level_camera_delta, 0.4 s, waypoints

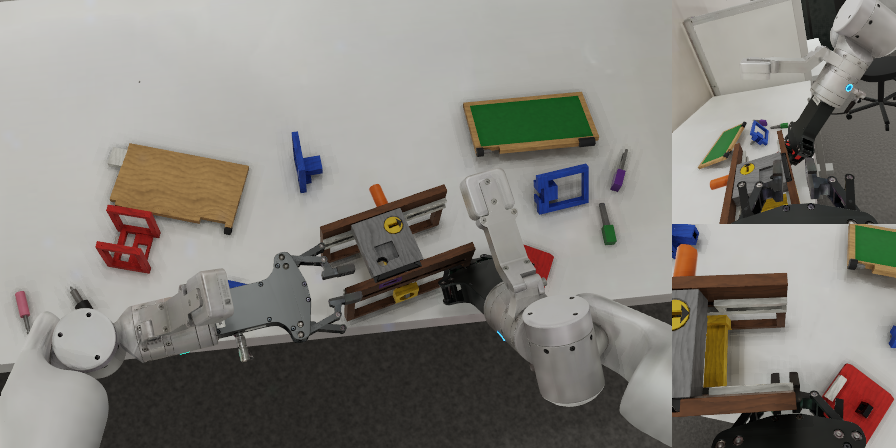R 144 1016 376, -24 76 61, 93 0 36, 9. L 8 908 313, 96 4 26, 25 15 -96, 21. Camera 1060, 0 92 39, 100 0 0

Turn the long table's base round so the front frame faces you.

R503512501501498502491 L500500500500500500501
